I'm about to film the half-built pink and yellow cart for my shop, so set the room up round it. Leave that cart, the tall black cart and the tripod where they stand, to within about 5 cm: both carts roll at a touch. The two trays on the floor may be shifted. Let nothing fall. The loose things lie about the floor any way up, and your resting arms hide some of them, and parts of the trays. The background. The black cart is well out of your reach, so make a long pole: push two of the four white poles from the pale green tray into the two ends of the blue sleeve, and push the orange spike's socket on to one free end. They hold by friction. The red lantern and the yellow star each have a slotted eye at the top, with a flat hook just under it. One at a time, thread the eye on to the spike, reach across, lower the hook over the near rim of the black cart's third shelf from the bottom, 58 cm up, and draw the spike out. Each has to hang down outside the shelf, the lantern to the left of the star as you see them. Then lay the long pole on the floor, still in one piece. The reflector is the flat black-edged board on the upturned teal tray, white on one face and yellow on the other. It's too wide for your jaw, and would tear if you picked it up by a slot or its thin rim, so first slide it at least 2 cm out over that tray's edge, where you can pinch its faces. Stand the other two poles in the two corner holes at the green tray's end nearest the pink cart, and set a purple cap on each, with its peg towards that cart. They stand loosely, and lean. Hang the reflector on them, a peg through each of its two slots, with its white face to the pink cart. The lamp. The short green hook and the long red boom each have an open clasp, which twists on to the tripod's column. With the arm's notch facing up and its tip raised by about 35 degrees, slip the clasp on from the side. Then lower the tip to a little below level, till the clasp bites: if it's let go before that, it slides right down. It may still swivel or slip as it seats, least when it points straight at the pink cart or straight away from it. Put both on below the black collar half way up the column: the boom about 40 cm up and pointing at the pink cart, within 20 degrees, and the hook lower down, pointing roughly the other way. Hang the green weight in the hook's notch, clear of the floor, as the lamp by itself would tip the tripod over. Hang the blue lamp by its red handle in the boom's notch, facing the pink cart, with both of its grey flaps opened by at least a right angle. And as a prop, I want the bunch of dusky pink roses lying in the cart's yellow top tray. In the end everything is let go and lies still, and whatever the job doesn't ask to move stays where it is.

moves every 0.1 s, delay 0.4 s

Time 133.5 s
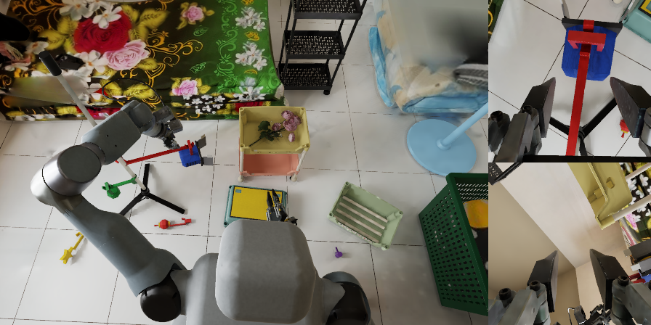C563 R533778361475487596453588500030e610765224 L435771409519594529550517415050e403652312

R500499497502496498500e505496500 L497500493503496499500
R501500497502497498500 L496500494503496499500
R501501497502497498500 L497500494503497499500
R500501497501496498500 L496500494502497499500
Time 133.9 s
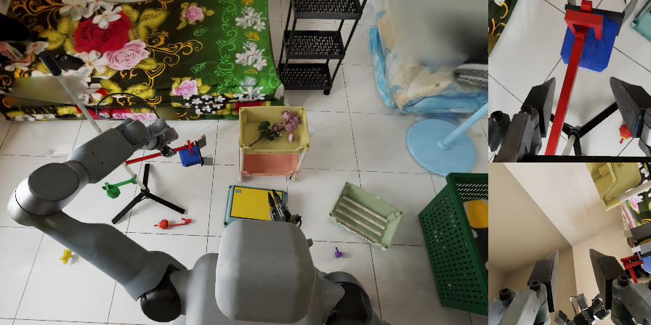C563 R532776359467483593455589500030e615762226 L433772405518592536556521420050e396653304

R500500497501496498500 L496501494502497499500e496498491
L498500497e500496495
L499500498
hold
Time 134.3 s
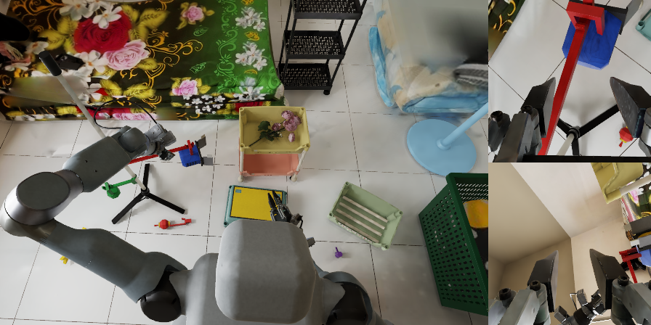C563 R532776358462481590457590500030e617761226 L431772402517590540560523423050e393654300

hold
hold
hold
hold
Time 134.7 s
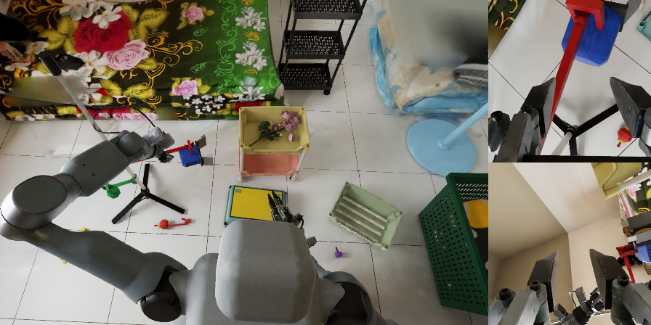C563 R532776357460481590457590500030e620759227 L430773401517590541561523425050e391654296

R497502494504493498500 L491501489505493499500
R494504488507487495500 L481503478509487497500
R498508492504491495500 L489507475505491497500
R496510491504491495500 L490505476504491497500
R492511487506487494500 L484502476506487496500
R496513491504490494500 L487506475504489496500e491504471
R496514491504491494500 L488505475504490495500e498496476
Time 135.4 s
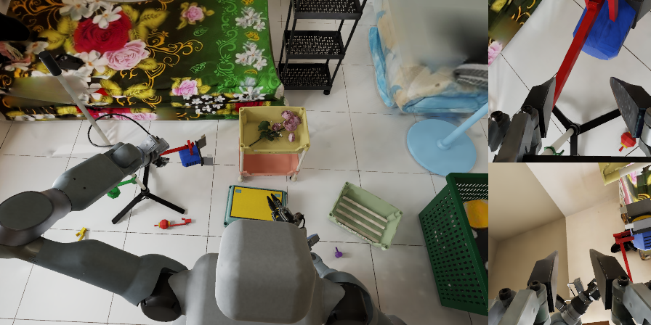C563 R531777354449478583462592501030e623757230 L424774395513586550570528435050e386657287

R492516486506488494500 L483505473505487495500
R495516490505491495500 L485508474502489496500
R496519491506491494500 L487508473501489495500
R493521487508489492500 L483507472502485494500
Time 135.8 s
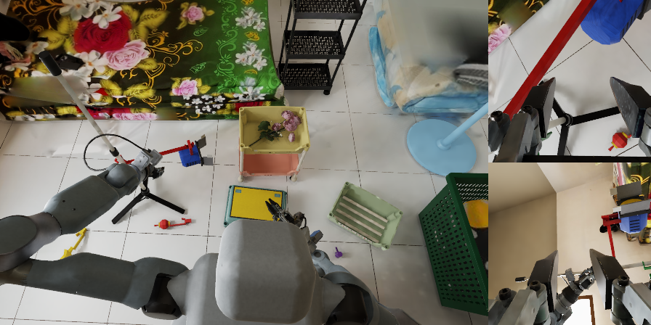C563 R528780349435476572468595503030e627755235 L418774387508580559581529449050e382659276

R496519492505492493500 L487509475500488496500
R497520492506493493500 L490510475499489495500
R496523488510491491500 L487510473500486492500
R499519494507494494500 L490509477499490495500
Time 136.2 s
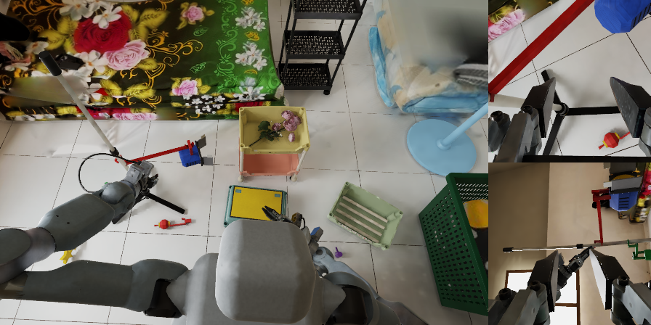C563 R526788343422476558477597509030e628756239 L411777377502577563591524467050e383656269

R502518497508496493500 L492512477499489494500
R502522494512496489500 L492514474499485491500
R511524496513496486500 L493521467497483489500
R516521498512496486500 L496521469498484489500
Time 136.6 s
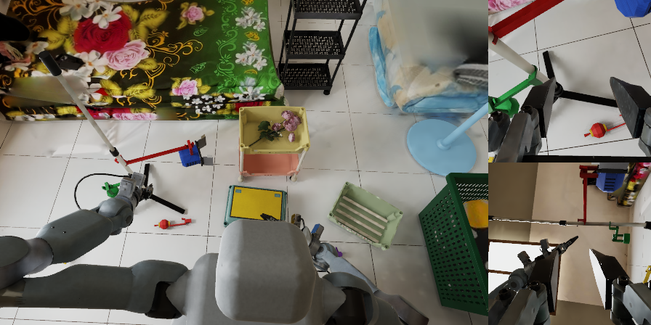C563 R525796340414479547486597517030e628757244 L407781366498578563597516482050e384654265

R525518499510496484500 L500524471498485488500
R529516500509496483500 L504527471497485487500
R531514499508494483500 L509528474498486486500
R531511499507493484500 L512528476499487486500
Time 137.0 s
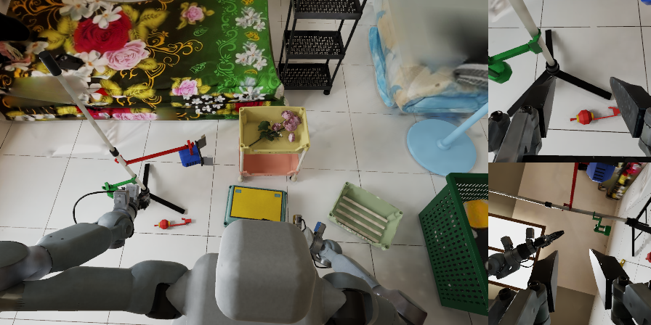C563 R528805337409487538501594534030e630756248 L404787356495579561600502505050e384654263

R521506500504495490500 L509519484499492491500
R519506499502495491500 L511519486500494491500
R522508495502492488500e509487503 L516523486501492488500
R522506498502494489500 L513524484499493490500
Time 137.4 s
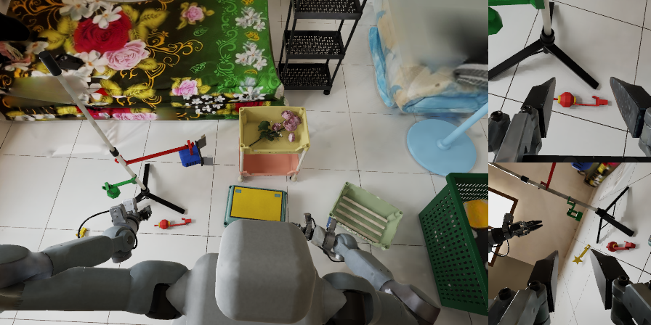C563 R540811336405506530519587545030e636749251 L407798345498581559595484525050e381659264

R520503500502494491500 L514522486499495491500
R521506496502492489500 L519523487500495489500
R522505498502493490500 L520524486499496490500
R522505498501493490500 L521523487499498491500
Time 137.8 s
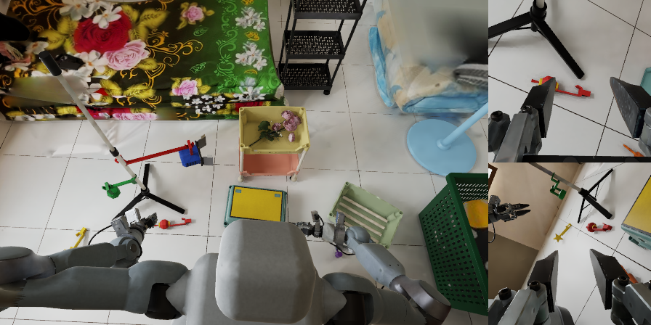C563 R550815335404520521528582550030e640742253 L413807339504580560589469535050e377668266

R522507495501492489500 L524523489499499491500
R522505498501493490500 L523521489498500492500
R522506498501493490500 L524520490498502493500
R524507497501492488500 L526520490498503493500
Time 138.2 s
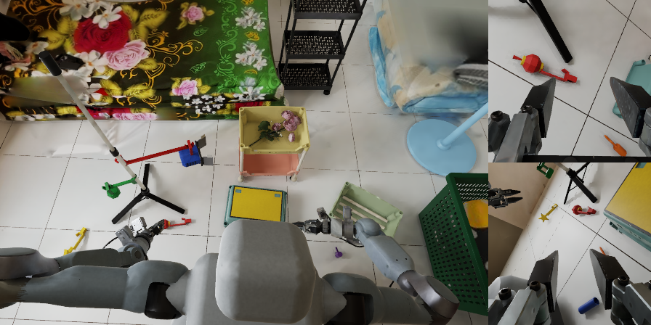C563 R559817333407535511535576555030e643737256 L423815335513579560582457539050e374677268

R523506498501492489500 L525519490498503494500
R523506498501492490500 L526518491497504495500
R524508498500492489500 L529518491496506495500
R523507499500493490500 L526516492497505496500
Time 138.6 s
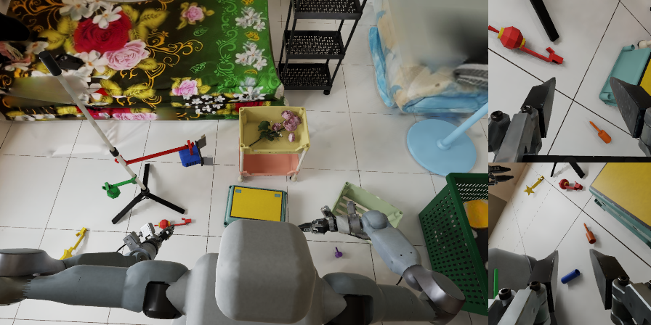C563 R568820332412548502539570560030e644734258 L432822331522579558578451539050e373686269

R523506500501493490500 L525515494497507498500
R526508498501492489500 L529516492495509498500
R524507498501493490500 L527513495495508498500
R524508499500493490500e503490511 L527513495495509499500
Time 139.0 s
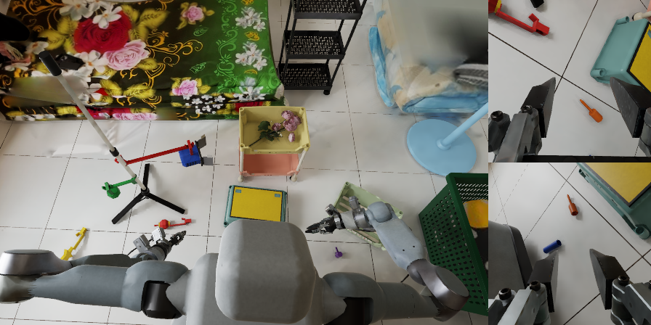C563 R578823331420560493542563565030e646731261 L443829328531580552577447536050e372695271

R527510499500492488500e502490513 L530514494495511500500
R526509500500493489500 L528512495495510500500
R526510501500493489500 L528511495495510501500
R530513500500492488500 L529512494494512502500
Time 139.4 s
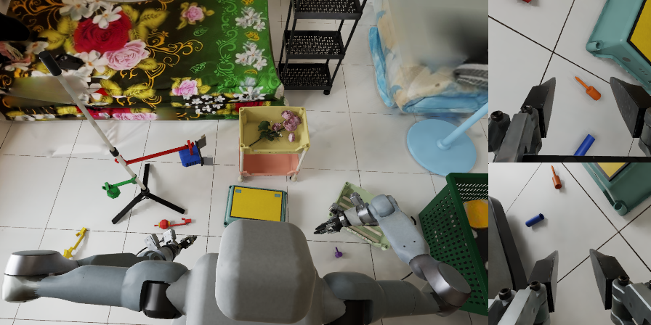C563 R589826330432571486544556570030e646728264 L454835323538583541580448530050e372703272

R524511502501493490500 L527510496494511501500
R524512503501494490500 L524510498495510502500
R528514503500494489500e499496512 L525511495494511503500
R526513503500495490500e499496513 L525509495495511502500
